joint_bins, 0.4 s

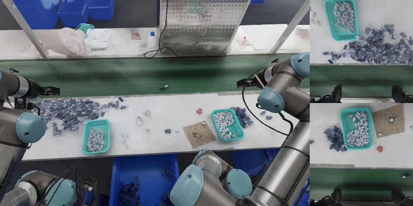R joints 45 -123 109 -97 -71 -42, 389 -468 419, 46 0 -89, -1 100 -1, 88. L joints 72 -125 111 -104 -82 -15, 381 440 428, 48 -1 -88, 2 100 -1, 88. Camera -93 -2 1047, 54 -4 -84, -5 -100 1

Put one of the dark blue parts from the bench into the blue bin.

126 188 118 103 104 124 255 128 128 128 128 128 128 255
